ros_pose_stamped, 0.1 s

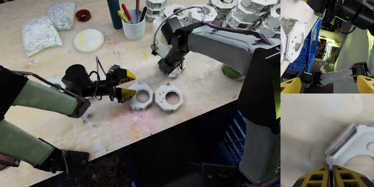R 419 -63 37, 16 19 -97, 76 -66 0, 5. L 274 65 130, 20 -98 -6, 28 0 96, 71. Camera 56 2 554, 40 7 -91, 9 -99 -3
right_pose: {position: {x: 0.4191, y: -0.0629, z: 0.0370}, orientation: {x: -0.903, y: -0.412, z: -0.113, w: 0.052}}
right_gripper: {position: 0.0051}
left_pose: {position: {x: 0.2737, y: 0.0646, z: 0.1299}, orientation: {x: 0.708, y: 0.174, z: -0.025, w: 0.684}}
left_gripper: {position: 0.0714}

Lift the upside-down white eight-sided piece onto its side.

right_pose: {position: {x: 0.4188, y: -0.0628, z: 0.0518}, orientation: {x: -0.903, y: -0.412, z: -0.114, w: 0.052}}
right_gripper: {position: 0.0003}
left_gripper: {position: 0.0713}
